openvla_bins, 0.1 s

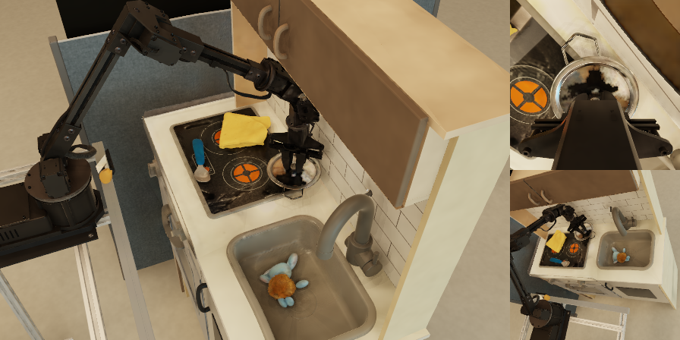R 74 -14 943, 2 71 71, 94 23 -26, 16. Camera 775, 0 -71 -71

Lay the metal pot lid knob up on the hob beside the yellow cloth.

128 123 124 128 128 128 0
